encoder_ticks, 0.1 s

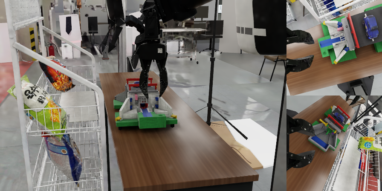R joints -33 -84 45 -105 -79 42 25, 427 -322 160, 33 55 -77, 54 -78 -32, 48. L joints -93 31 -107 -102 12 51 -68, 462 115 153, -1 4 -100, -94 34 2, 35. Camera 698 1046 438, -20 -94 -29, -98 21 0
1672,1093,2564,855,1149,2529,2331,48,985,2400,835,889,2186,2628,1279,35

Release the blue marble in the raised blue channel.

1672,1093,2564,855,1149,2529,2331,48,941,2443,841,823,2193,2643,1256,35
